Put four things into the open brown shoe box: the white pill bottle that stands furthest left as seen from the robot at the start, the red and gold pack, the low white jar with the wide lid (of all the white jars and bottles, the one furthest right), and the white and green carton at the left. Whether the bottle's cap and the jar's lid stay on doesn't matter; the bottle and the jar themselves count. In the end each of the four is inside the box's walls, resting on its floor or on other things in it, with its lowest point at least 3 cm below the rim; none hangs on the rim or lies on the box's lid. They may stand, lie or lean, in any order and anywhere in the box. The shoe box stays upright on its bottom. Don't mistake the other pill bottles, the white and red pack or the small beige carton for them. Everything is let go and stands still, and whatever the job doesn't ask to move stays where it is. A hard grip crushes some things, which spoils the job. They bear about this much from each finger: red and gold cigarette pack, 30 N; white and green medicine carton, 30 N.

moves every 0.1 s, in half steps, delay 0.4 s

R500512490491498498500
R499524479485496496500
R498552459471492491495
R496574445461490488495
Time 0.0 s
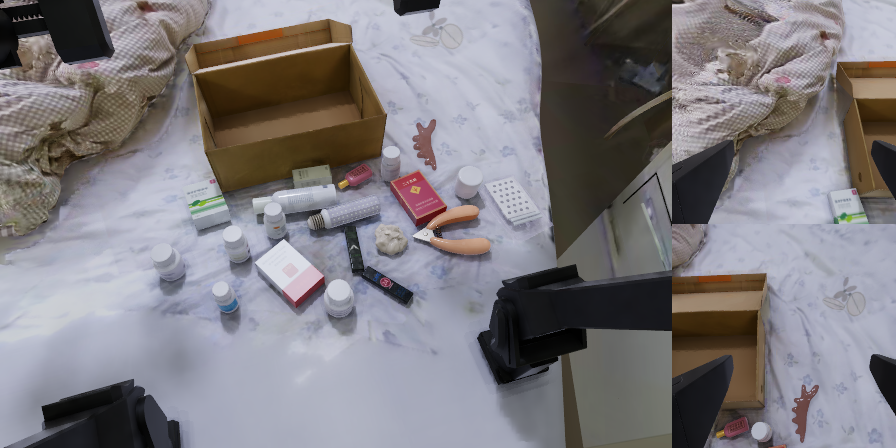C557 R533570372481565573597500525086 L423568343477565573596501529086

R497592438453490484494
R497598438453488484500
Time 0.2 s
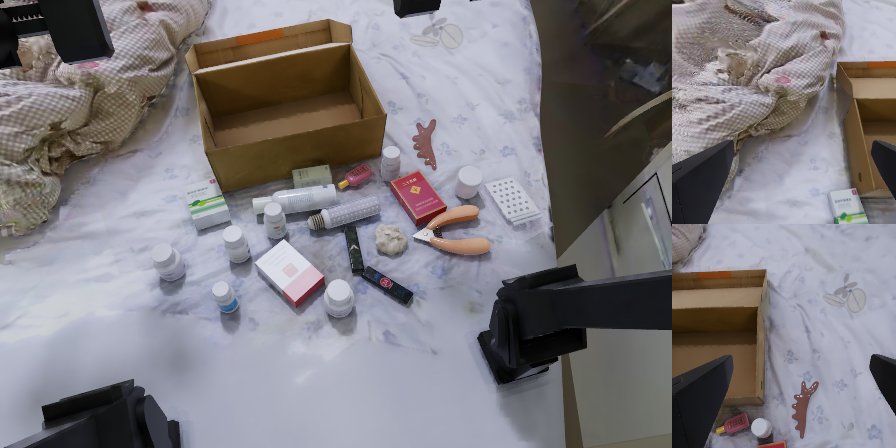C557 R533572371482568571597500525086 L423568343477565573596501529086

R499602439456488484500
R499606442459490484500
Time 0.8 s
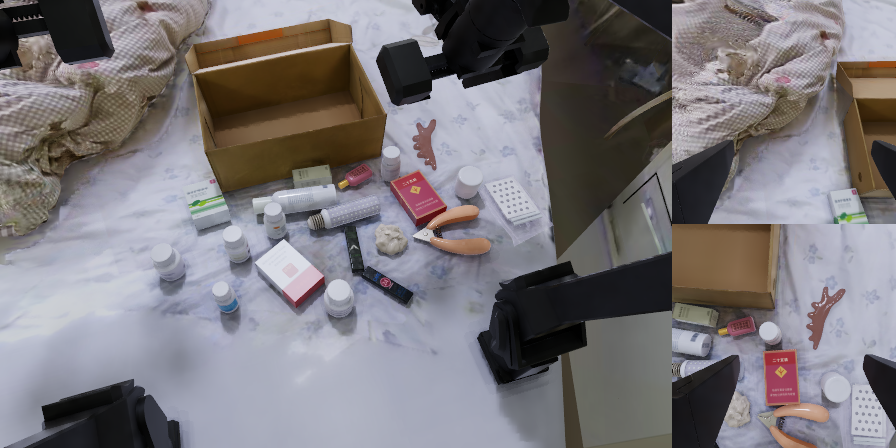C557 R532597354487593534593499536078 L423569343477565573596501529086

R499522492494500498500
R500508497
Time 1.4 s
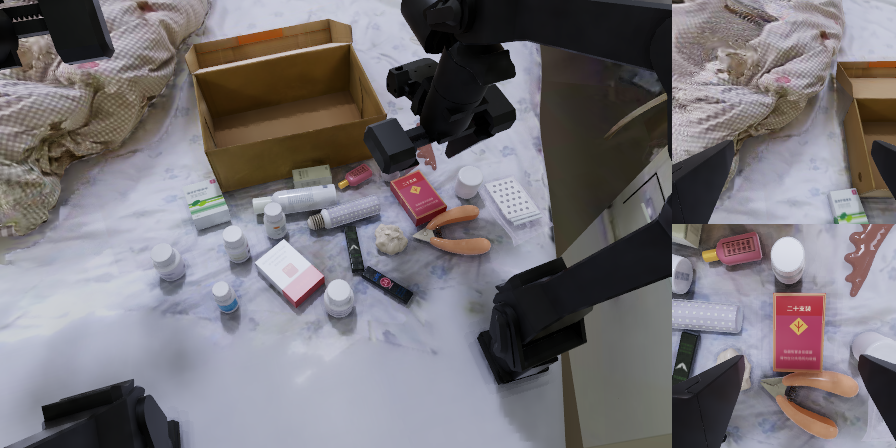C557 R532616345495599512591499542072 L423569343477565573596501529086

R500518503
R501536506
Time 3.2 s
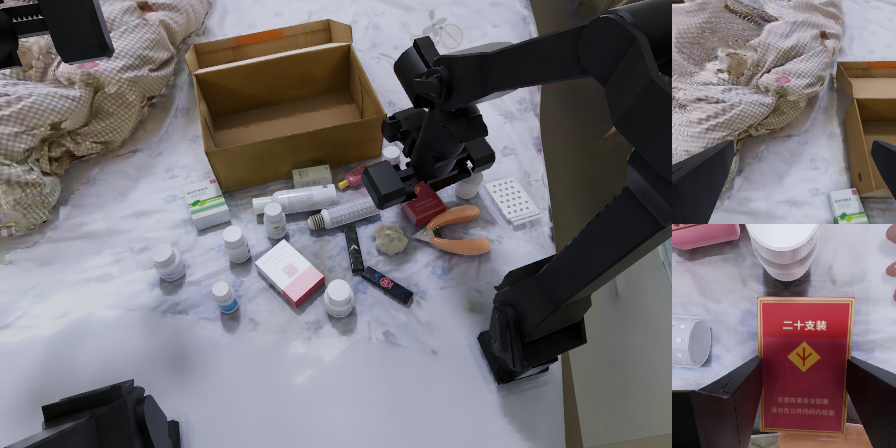C557 R532637346495599512591499541047 L423569343477565573596501529086

R500480500500502500495 L505510494496500499500
R498460499502502501506 L510520485490500497500
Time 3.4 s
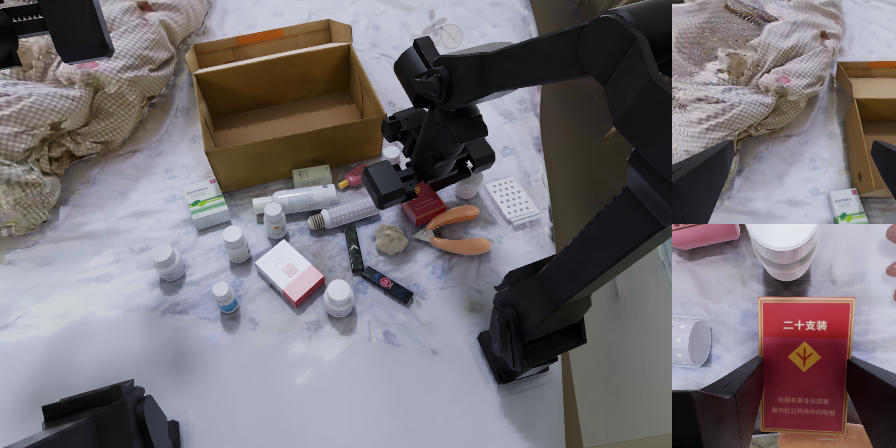C557 R532637346495599512591499541045 L423569343477565573596501529086

R493424505 L520544470479500493495
R492400506500502500500 L526562459474502491495
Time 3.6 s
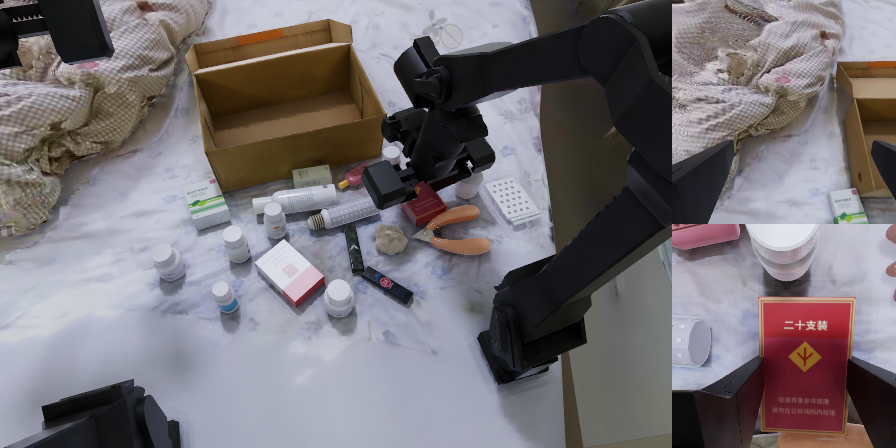C557 R532637346495599512591499541045 L423569343477565573596501529086

R471396525503504500500 L531578453468502492492
R455410533501506498500 L532586452466502490493
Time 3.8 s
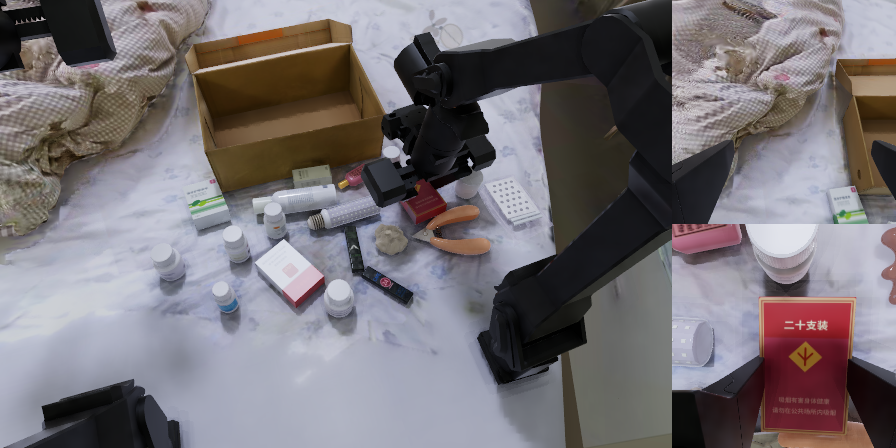C557 R532635346495599512591499541045 L424570343478566572596501529086

R428430552504508498500 L534592450466502490495
R415446565503508497500 L531592453469500490496
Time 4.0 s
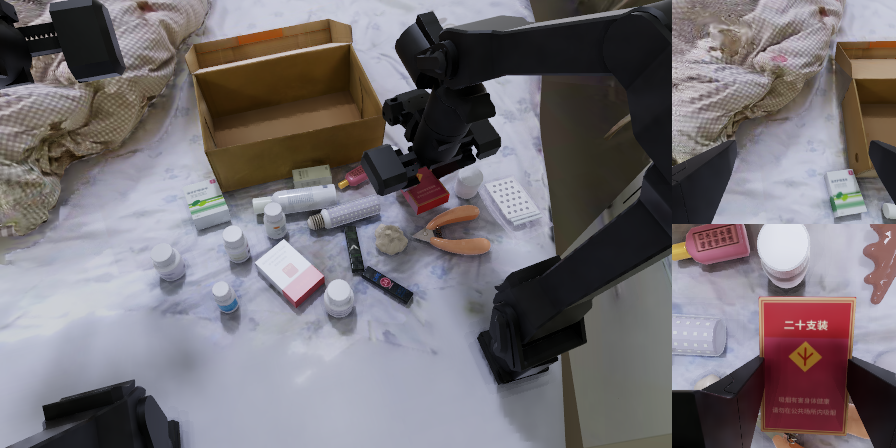C557 R531627347495599513592500540045 L426574339480572566596501528081

R399468575504508495500 L531596456471500491492
R392480580504508495500 L529598456471500491492
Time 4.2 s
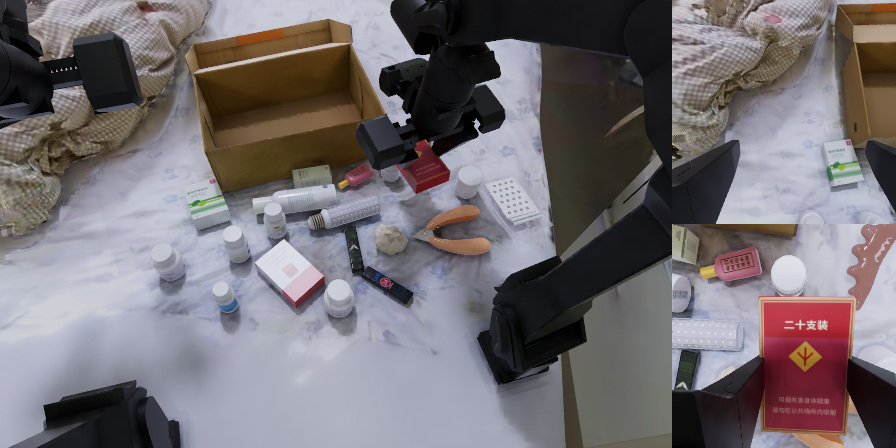C557 R528617349496599513592499539045 L429582334483580558596501528074

R394492578504508495500 L525592461475502492500
R398498576504510495500 L521586468478500492495
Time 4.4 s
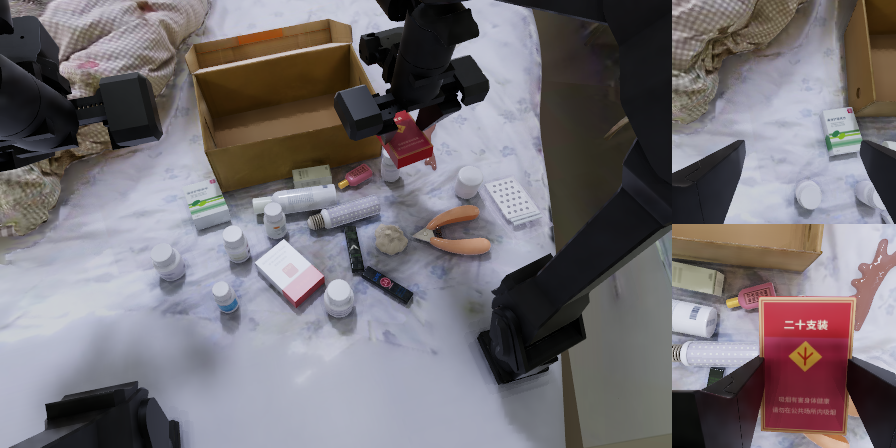C557 R520610355497599514593498536045 L433592329486586548596501527071

R424500557503508497500 L515564479485500496495
R448498540 L510544485490500497500
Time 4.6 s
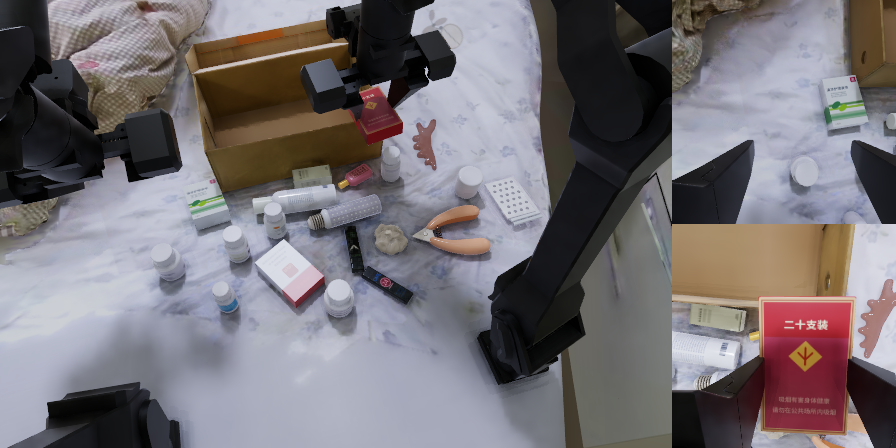C557 R510608363499599515594496534045 L436601324489591539596500527062

R476500519 L505518494
R493500505 L503506497
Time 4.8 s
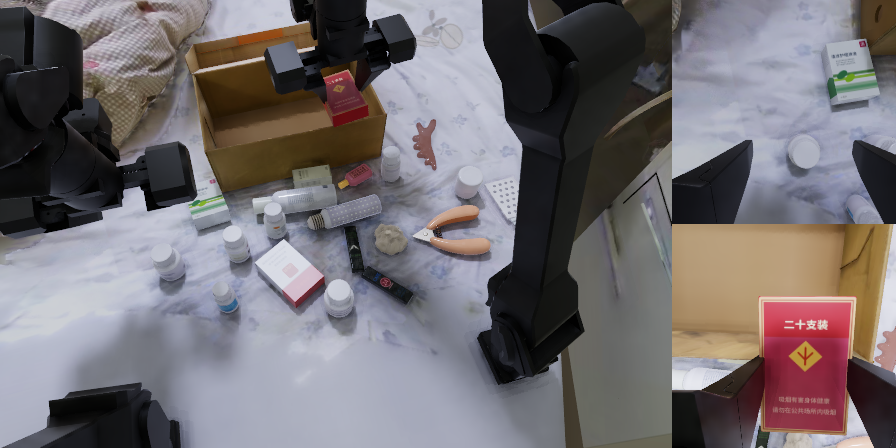C557 R499607371501599516595494531045 L438610320491595531596501527061

R500500500
hold
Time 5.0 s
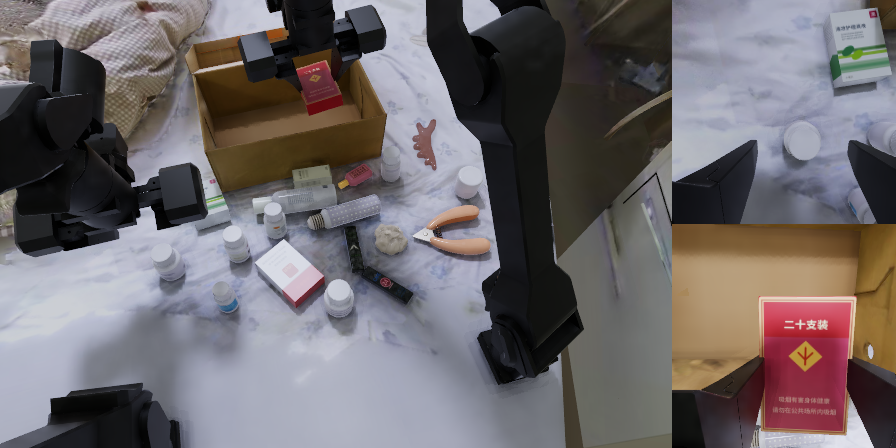C557 R492608376502599517596493529045 L440616318492596526596500527056

hold
hold
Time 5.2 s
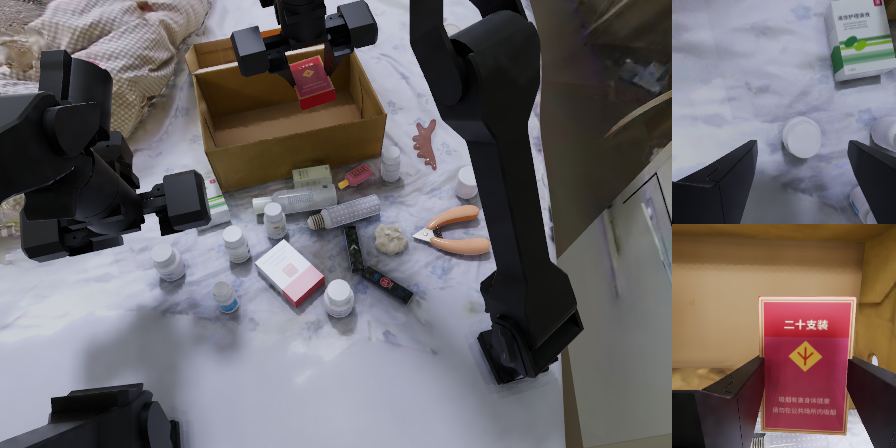C557 R491608378503599517596493529045 L440617317493597525596500527056

R500518500501500498500 L502510501
R500534500 L504520501
R499568502503502497500 L506540499
R497592500 L504552501
R500598500 L503554500
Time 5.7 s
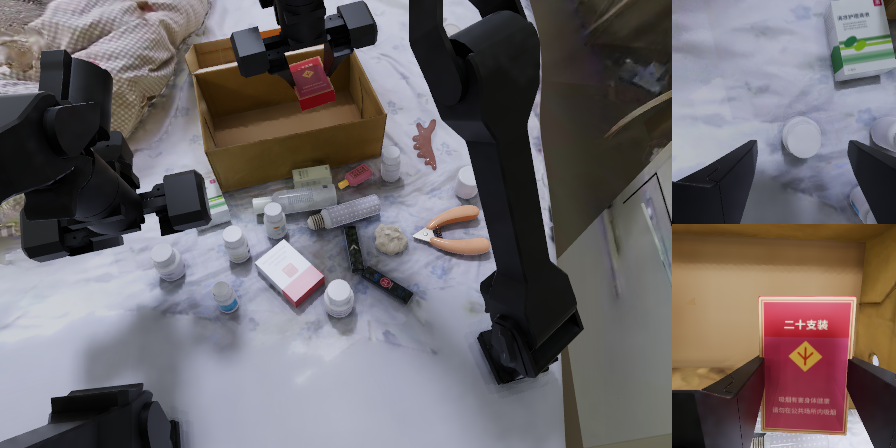C557 R491608378503599517595493529045 L440618317493596525596500527056

R499588502500502500500 L503548500
R500566503 L500536500
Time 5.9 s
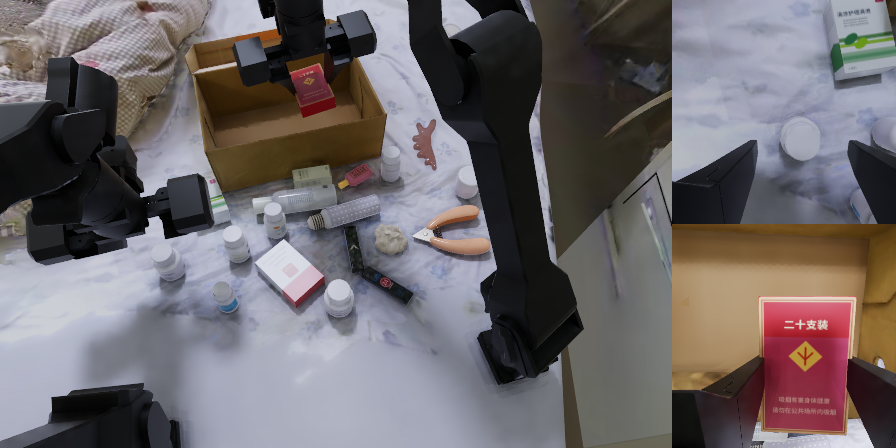C557 R491613378504598517595492529045 L441620317493596525596500526056

R500550500 L500528500
R500534500 L500520500499500502495
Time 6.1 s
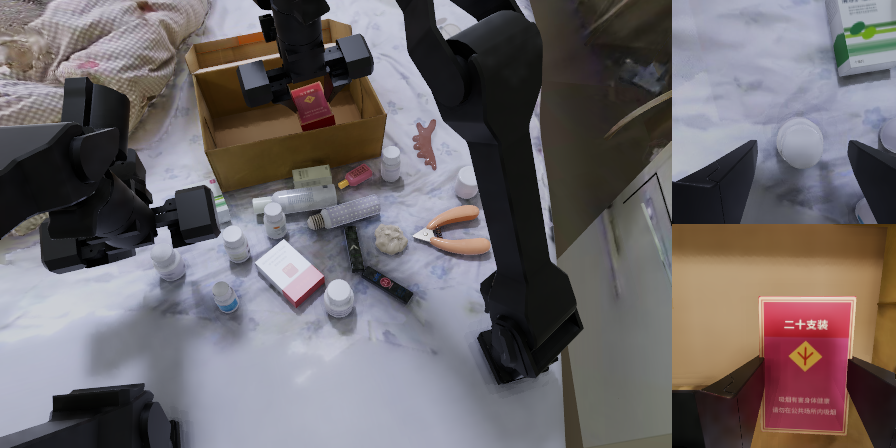C557 R490622377504598518596491528045 L441626317493597525596500526056

R500522500 L500514500499500502495
R500512500501500498515 L500508500500500500492
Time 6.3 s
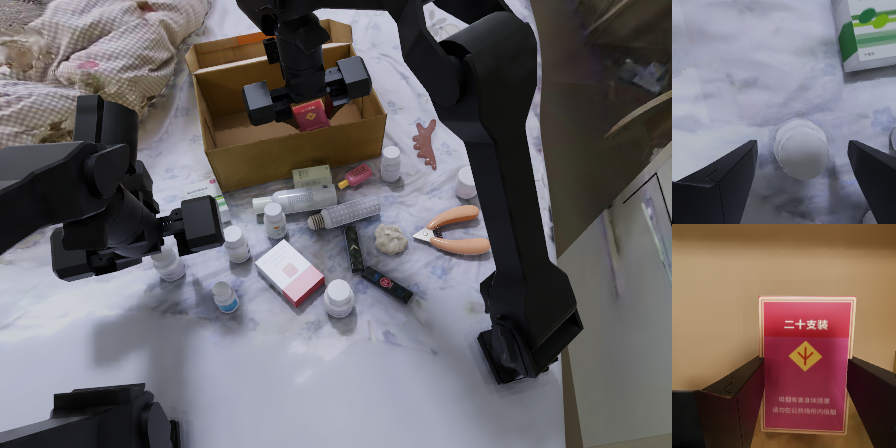C557 R491630378504598518596491527045 L442630317493597525596500526056

R501508498501500498515 L500506500500500500492
R500504500500500500509 L500502500500500500492
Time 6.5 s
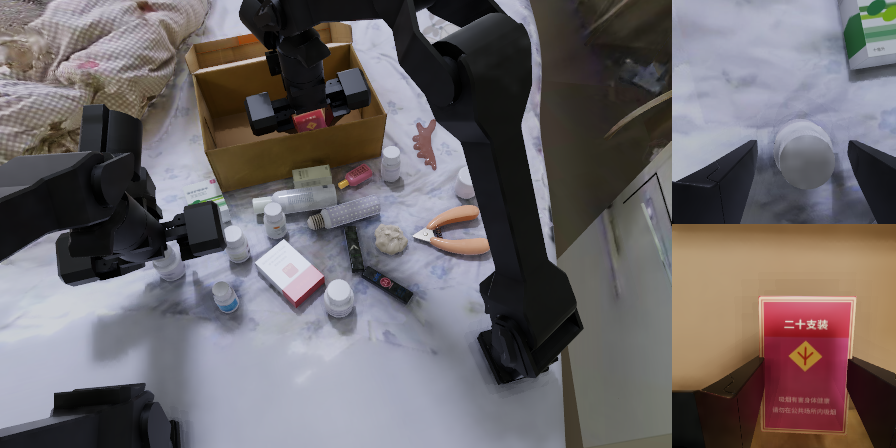C557 R491635378504598518596491527045 L441632317493597525596500527056

L500500500500500500492
L500500500500500500492
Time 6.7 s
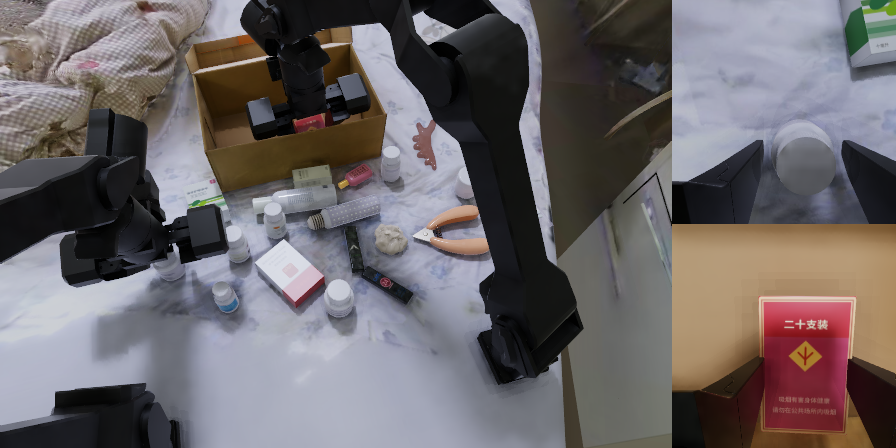C557 R491637378505598518596491527047 L441634317493597525596501526049

L500500500500500500492
L500500500500500500492
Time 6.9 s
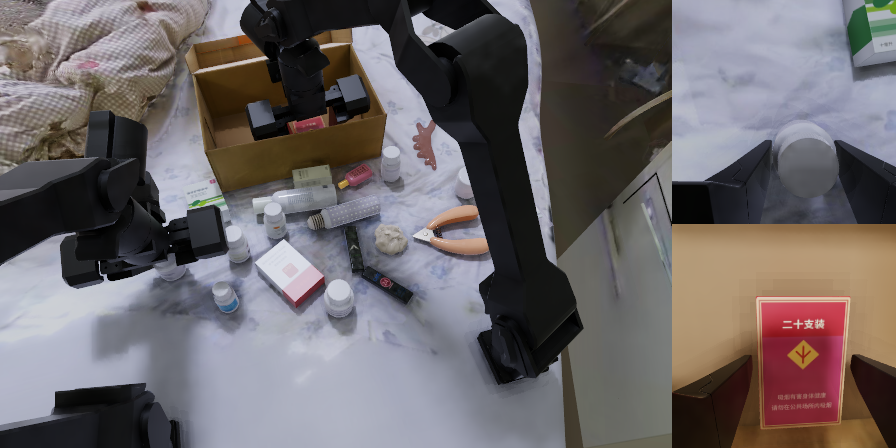C557 R491637378505598519596490527061 L441634317492597525596501526039

L500500500500500500495
L500500500500500500506
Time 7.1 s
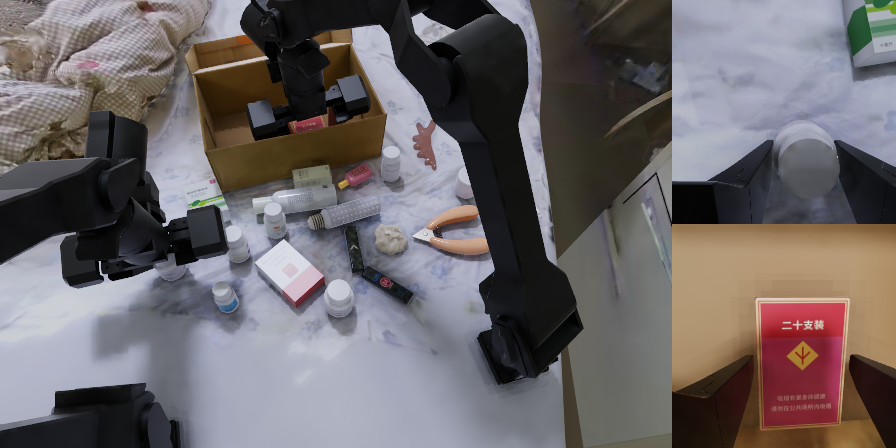C557 R491637378505598519596490527060 L441634317492597525596501526036

hold
R501484498 L498480499
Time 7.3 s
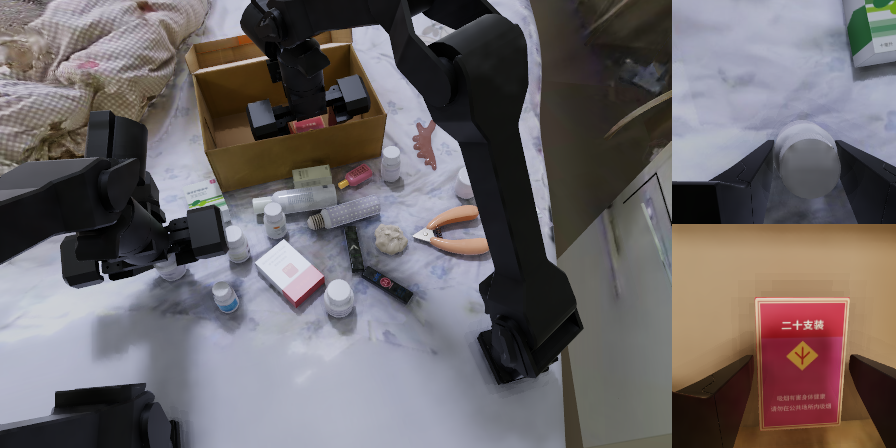C557 R491637378505598519596490527060 L441634317492597525596501526035

R500466497 L500460497502498501500
R504432495 L503422505506498502500
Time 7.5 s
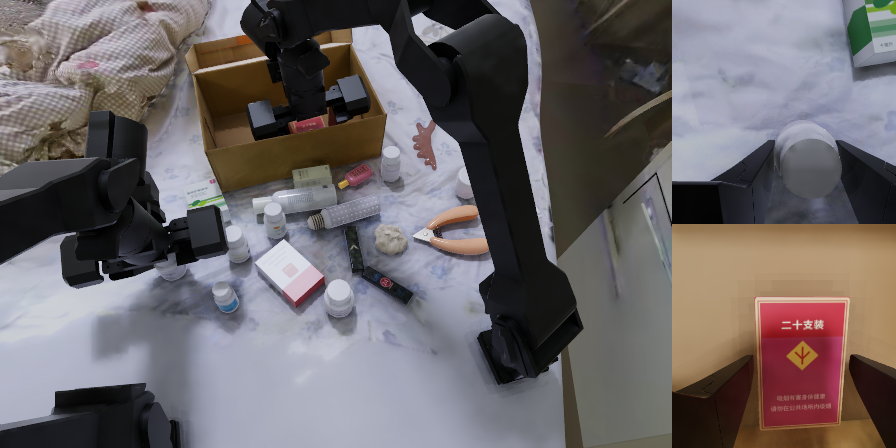C557 R491637378505598519596490527060 L441634317492597525596501526034

R509408495 L504394511507500501500
R527398489 L512388536509500502500
